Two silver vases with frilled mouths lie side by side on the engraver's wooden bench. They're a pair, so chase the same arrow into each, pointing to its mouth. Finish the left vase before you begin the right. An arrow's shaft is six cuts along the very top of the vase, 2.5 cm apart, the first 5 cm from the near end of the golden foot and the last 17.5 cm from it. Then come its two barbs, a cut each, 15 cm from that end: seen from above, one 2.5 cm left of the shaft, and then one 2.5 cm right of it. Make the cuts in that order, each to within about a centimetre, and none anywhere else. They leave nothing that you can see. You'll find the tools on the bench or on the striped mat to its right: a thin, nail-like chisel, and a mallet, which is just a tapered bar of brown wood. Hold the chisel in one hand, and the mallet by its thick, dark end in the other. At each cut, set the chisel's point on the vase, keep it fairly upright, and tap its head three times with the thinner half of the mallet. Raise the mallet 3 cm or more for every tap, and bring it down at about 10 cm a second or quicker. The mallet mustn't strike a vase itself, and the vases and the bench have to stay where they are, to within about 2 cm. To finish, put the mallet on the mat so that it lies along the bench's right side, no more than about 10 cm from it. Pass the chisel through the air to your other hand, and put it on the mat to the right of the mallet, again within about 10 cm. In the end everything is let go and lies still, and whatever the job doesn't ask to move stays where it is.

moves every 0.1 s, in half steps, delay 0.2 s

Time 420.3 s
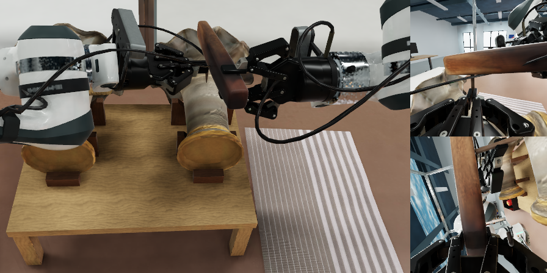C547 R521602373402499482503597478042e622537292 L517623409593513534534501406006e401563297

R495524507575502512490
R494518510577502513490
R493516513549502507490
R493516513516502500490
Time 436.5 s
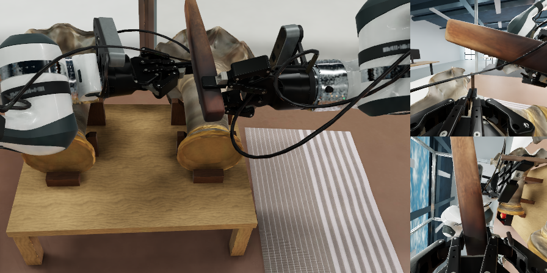C547 R513608373401500483497598520042e620538295 L510624409594504534534500406006e397562298

hold
R499500498452500492490 L498504501
R499500498410500485490 L497506504
R500500500414500485490 L497506504
R499498503433500489490 L497506504
R499498503448500492490 L497506504
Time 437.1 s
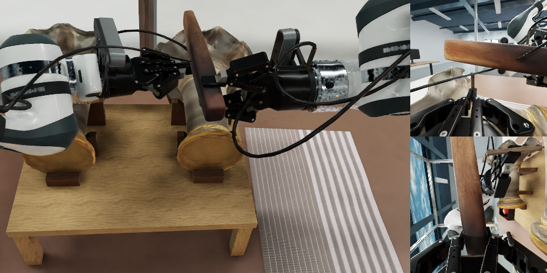C547 R513608373401500483502600491042e620538295 L511624409594504534534500406006e397562298

R501510506504502500490 L497506504
R500522509557504508490 L497506504
R500526509564504509490 L497506504
R500520513569504510490 L499506503
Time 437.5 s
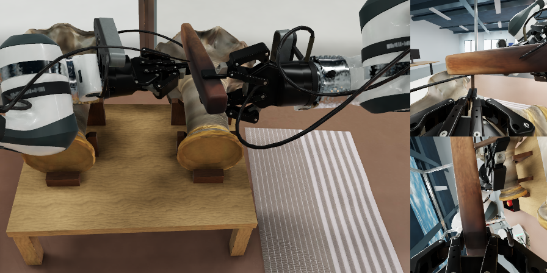C547 R513605371402499482501599490042e620537294 L510624409594504534534500406006e397562298

R498514517569504510490 L500506500
R498512517542504507490 L500506500
R498510517512502500490 L500506500
R498510517449502489490 L500506500
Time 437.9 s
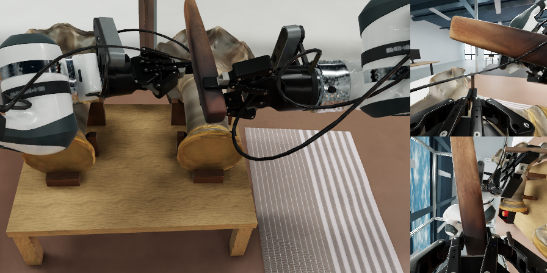C547 R513606371402499482495597524042e620537294 L510624409594504534534500406006e397562298

R498510517405502481490 L500506500
R498510517411502482490 L500506500
R498512517429502486490 L500506500
R498512517444502489490 L500506500
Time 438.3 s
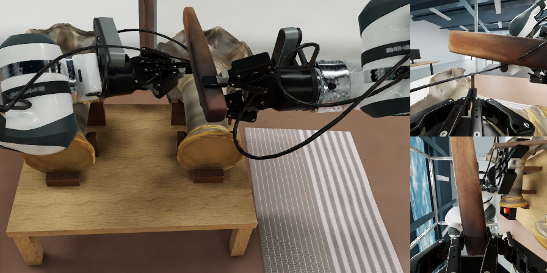C547 R513606371402499482501600493042e620537294 L510624409594504534535500406006e397562298

R498512517509504500490 L500506500
R498520517558504507490 L500506500
R497524515564504509490 L500506500
R497518515567504511490 L500506500
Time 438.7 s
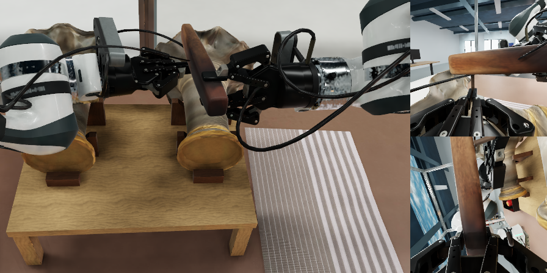C547 R513605371402499482501600491042e620537293 L510624409594504534535500406006e397562298

R497516515567502509490 L500506500
R495514516540502506490 L500506500
R495514516509502500490 L500506500
R496514518449502489490 L500506500
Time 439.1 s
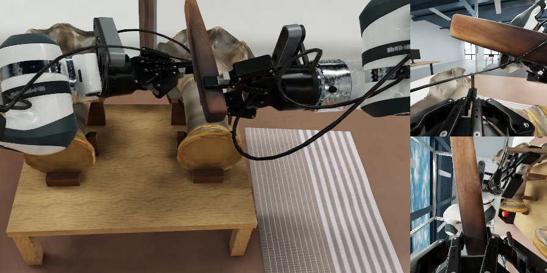C547 R513606371402499482495597524042e620537293 L510624409594504534535500406006e397562298

R496514518405502481490 L500506500
R496514518412502484490 L500506500
R496514518429502486490 L500506500
R496514518444502489490 L500506500
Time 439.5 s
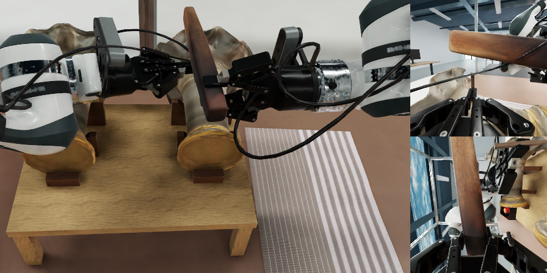C547 R513606371402499482501599490042e620537293 L510624409594504534535500406007e397562298

R496512518509502500490 L500506500
R498522517559504509490 L500506500
R497524515564504509490 L500506500
R497498515561504508490 L499464498
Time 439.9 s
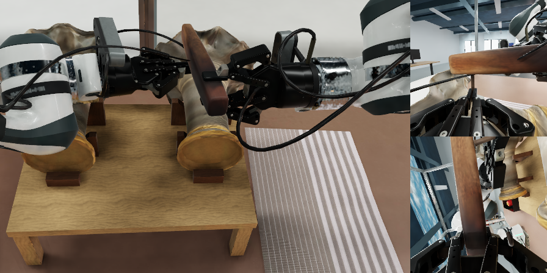C547 R513605371402499482501600491042e620537293 L510624409594504534535500406006e397562298

R496472518554504507490 L498424496
R505464518539504504490 L507418496500502504494
R514460517522502502490 L513420491500502512494
R536474519512502500490 L533440485499504523494
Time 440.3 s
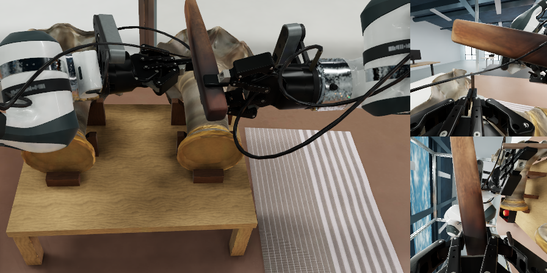C547 R513603371402499482495598520042e621537292 L511620411594504535535501406006e397562298

R556488520506502499490 L548460483500504534494
R570506516 L556476486500504538494
R574516510 L556486490502504538494
R560518506 L544490497501502527494
